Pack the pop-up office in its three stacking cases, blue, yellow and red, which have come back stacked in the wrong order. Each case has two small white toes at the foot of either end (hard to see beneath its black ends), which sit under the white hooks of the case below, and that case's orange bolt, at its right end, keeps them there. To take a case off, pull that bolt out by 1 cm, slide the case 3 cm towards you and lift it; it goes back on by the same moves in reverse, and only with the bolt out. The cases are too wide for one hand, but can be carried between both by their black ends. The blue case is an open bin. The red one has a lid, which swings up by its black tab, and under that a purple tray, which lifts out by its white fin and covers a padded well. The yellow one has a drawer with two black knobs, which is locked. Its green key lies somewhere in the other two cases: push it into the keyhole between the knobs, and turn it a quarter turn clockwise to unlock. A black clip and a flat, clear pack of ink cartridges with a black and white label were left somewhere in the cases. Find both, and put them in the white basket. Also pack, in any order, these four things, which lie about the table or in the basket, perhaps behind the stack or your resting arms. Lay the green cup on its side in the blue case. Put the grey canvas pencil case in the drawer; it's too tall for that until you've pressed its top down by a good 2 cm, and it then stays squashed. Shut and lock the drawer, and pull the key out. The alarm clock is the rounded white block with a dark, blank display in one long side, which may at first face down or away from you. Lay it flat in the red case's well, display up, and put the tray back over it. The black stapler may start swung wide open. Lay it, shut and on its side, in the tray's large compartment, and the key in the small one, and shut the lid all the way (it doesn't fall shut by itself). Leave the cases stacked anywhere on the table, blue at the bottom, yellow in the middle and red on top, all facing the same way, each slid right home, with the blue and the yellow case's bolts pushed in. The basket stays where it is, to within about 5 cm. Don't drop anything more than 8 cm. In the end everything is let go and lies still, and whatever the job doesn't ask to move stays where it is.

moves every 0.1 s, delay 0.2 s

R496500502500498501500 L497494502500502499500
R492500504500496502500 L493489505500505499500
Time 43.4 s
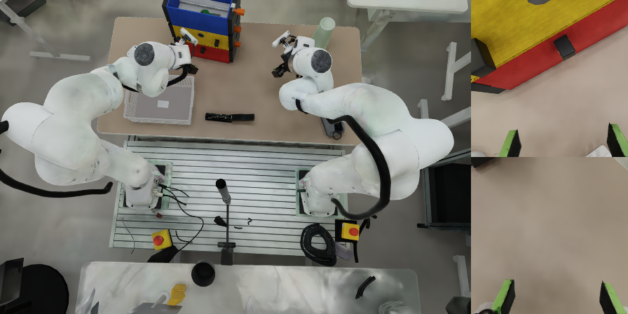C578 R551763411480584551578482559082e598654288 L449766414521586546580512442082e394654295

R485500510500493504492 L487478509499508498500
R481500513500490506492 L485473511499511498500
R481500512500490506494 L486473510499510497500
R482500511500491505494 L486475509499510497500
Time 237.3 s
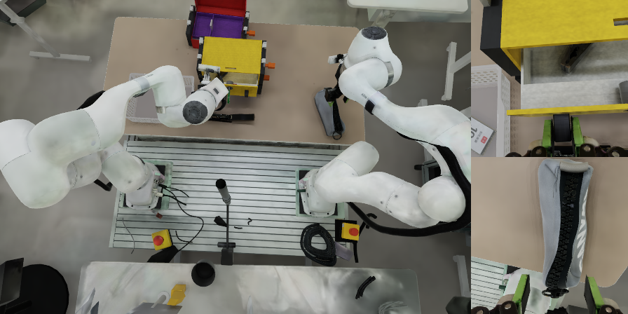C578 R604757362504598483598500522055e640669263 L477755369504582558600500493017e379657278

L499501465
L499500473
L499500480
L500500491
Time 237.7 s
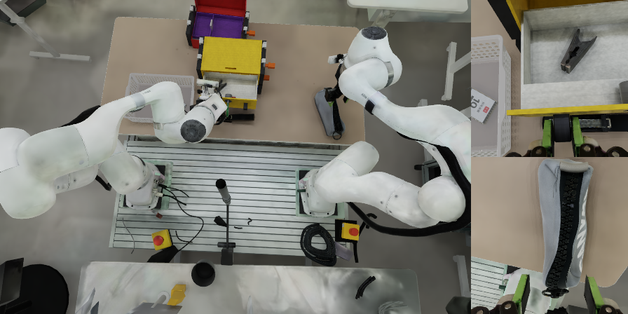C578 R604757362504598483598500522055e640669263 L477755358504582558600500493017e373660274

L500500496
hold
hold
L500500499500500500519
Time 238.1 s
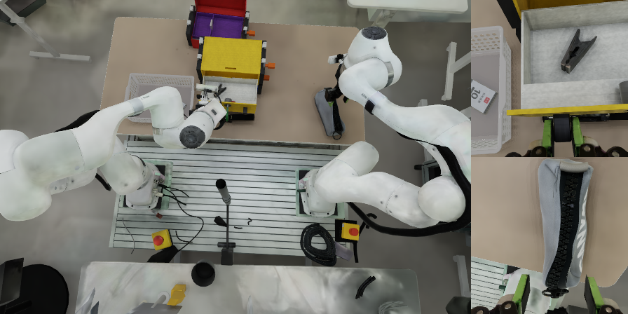C578 R604757362504598483598500522055e640669263 L476755354504582557600500493017e370661273

L500500499500500500519
L500500499500500500519e498499505
L502499499500500500512e498499506
L501492499
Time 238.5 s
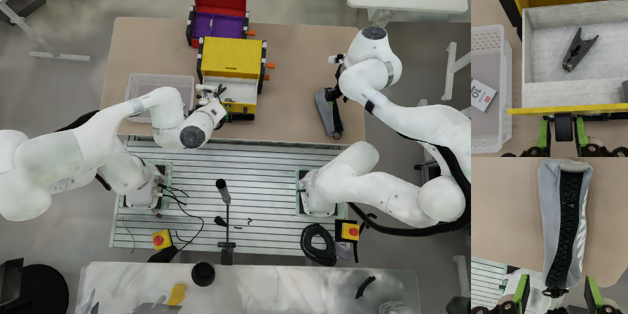C578 R604757362504598483598500522055e640669263 L476755354504582557600500494028e370661273

L501485499
L505470497
L509459495
L522455499
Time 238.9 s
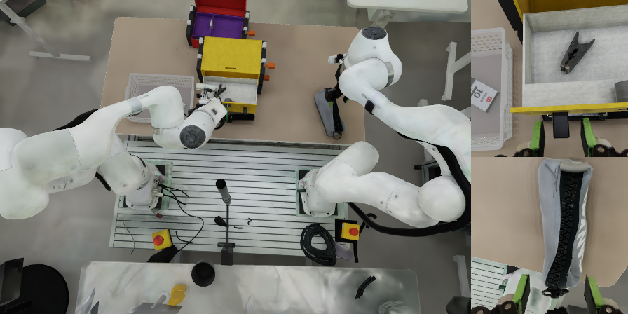C578 R604757362504598483598500522055e640669263 L477751354504582558600500494036e369661274

L532458504
L523478505
L508494502
L497503499
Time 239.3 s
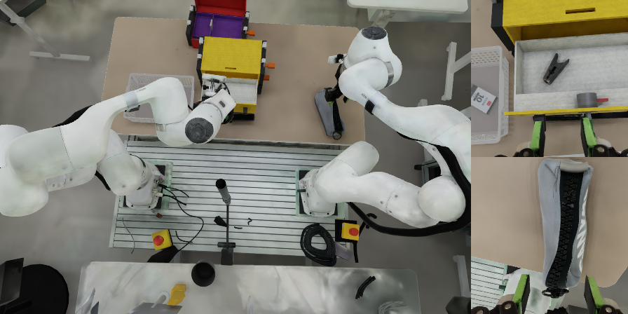C578 R604757362504598483598500522055e640669263 L487733354503582557600500494036e370660276

hold
hold
hold
hold
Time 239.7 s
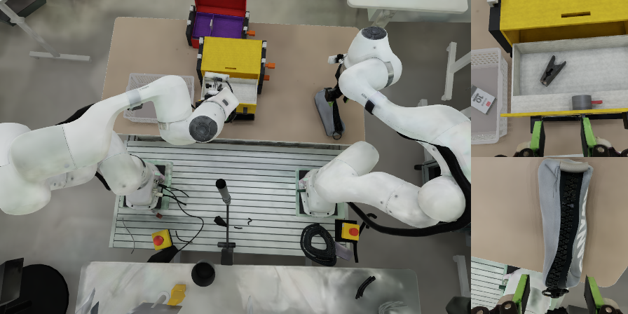C578 R604757362504598483598500522055e640669263 L486734353503582557600500494036e371659277

L500497504498502500500
L499493508497505501500
L497489519494510502500
L496487525492513502500
L495494532490514502510
L496501533490515503510
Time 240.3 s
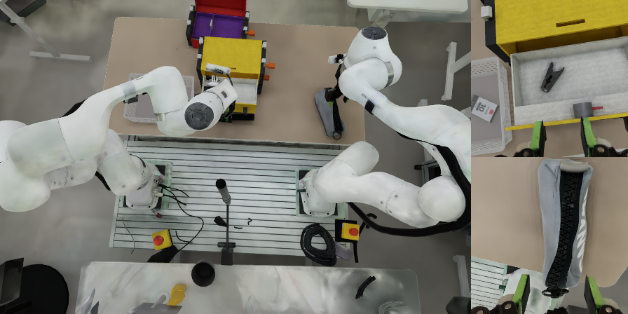C578 R604757362504598483598500522055e640669263 L486731359507585552599502484036e371659279

L500504520493510502508
L500509515493510502500
L499516514492514503500
L497527517490514503500
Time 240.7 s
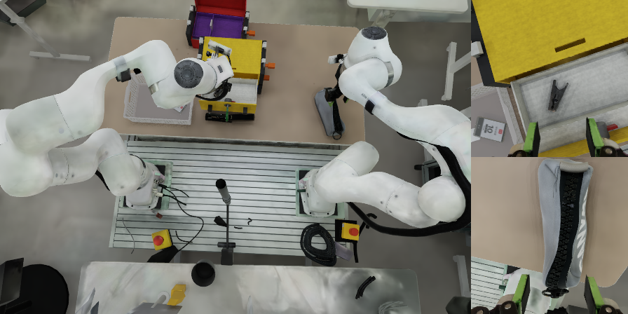C578 R604757362504598483598500522055e640669263 L485731370512591540593503464046e373657288

L500526512492512502500
L502523501494510502500
L501511501496505500500
L500510503497504500500
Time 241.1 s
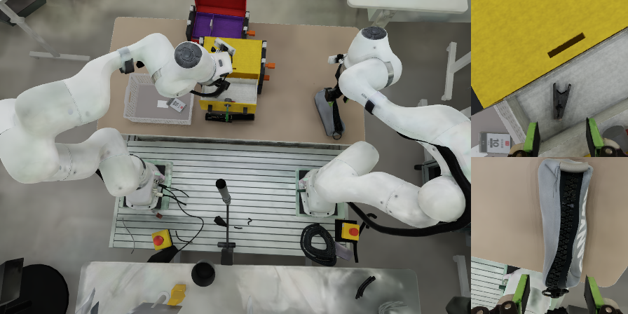C578 R604757362504598483598500522055e640669263 L484741375513596526585503448046e376656294

L501510501497506501500
L501513502496505501500
L501510503497504501500
L500507501498504501500
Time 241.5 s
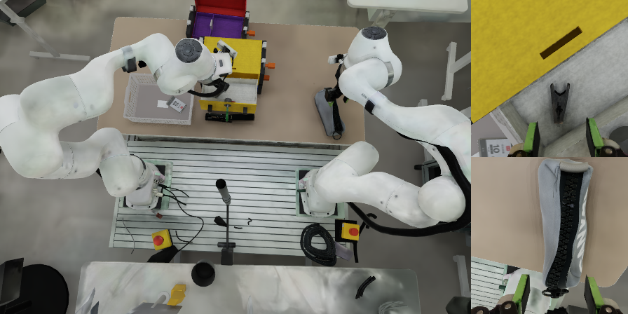C578 R604757362504598483598500522055e640669263 L484746376514597521582501442046e378655297

L500507500498503500500
L500507501498503500500
L501508502498503500500
L501507501
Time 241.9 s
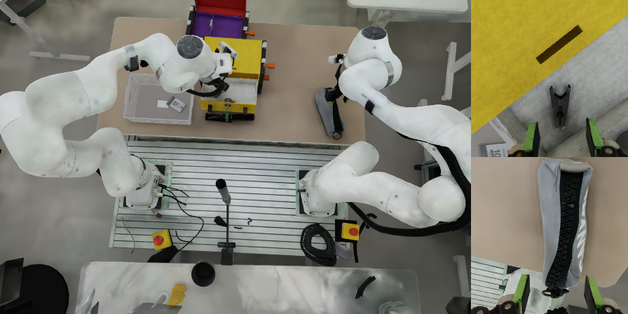C578 R604757362504598483598500522055e640669263 L484748377514597518579500439046e380655299

L501503500
hold
hold
hold
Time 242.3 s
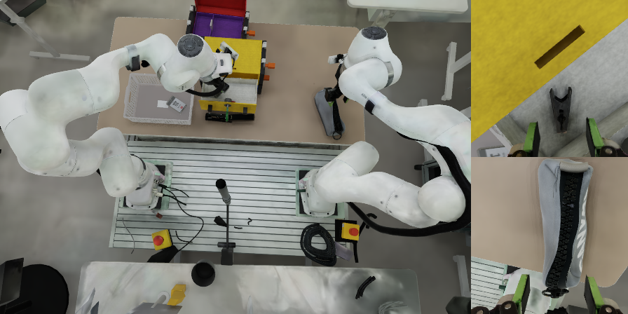C578 R604757362504598483598500522055e640669263 L484750377514598517578500437046e381655300

hold
L500503500500502501500
L500507501500504501500
L501515502500504501500
L502520503
L502523503
L502522503
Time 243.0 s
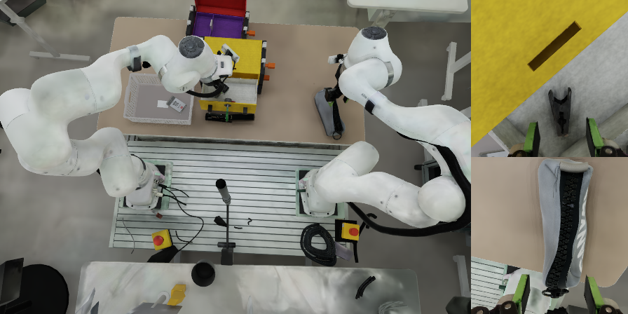C578 R604757362504598483598500522055e640669263 L484755377513598516575501434046e383655301

L502515502
L502508501
L501502501
hold
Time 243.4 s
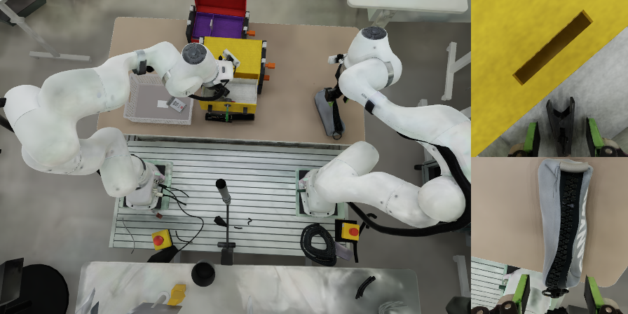C578 R604757362504598483598500522055e640669263 L484761378513598516575501434046e386654302

L501501501500501500460
L501501501500501500460
L501501501500500500460
L500501500500500500465
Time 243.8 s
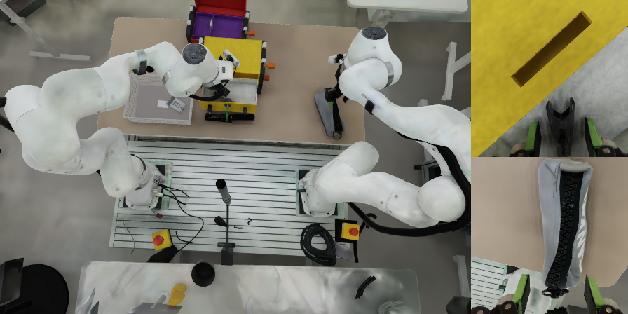C578 R604757362504598483598500522055e640669263 L485762378513598516575501434040e386654303

L501500500500500500474
L500500500500500500480
L500500500500500500480
L500500500500500500480
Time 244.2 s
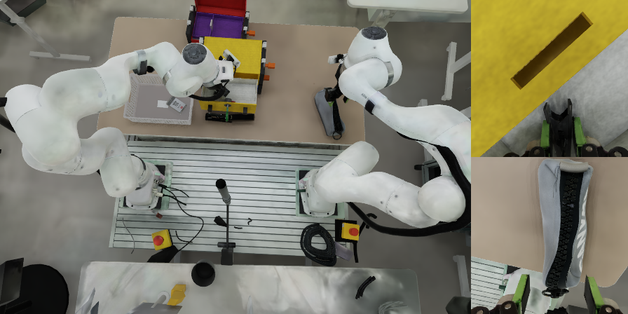C578 R604757362504598483598500522055e640669263 L485762378514598516575500434020e386654302

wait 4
L500498500
L500495500
L500484500
L499474499
L499459498
L499453498
L499449499
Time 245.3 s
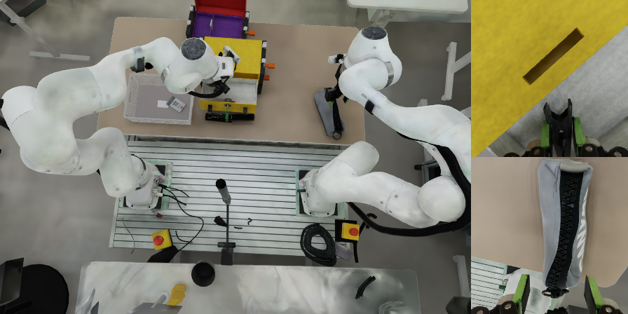C578 R604757362504598483598500522055e640669263 L485752379514598516575500434020e383655301

L499451499
L499472499
L499492498
L499505499
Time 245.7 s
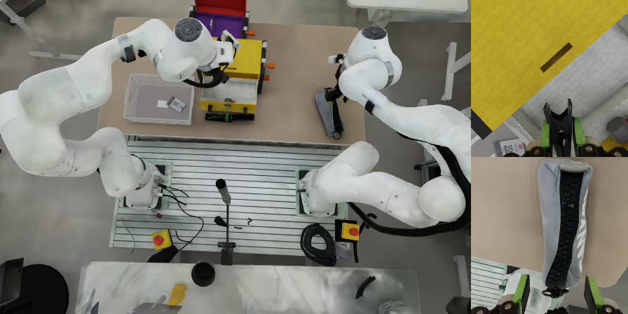C578 R604757362504598483598500522055e640669263 L485733379514598516575500434020e379655299

hold
hold
hold
hold
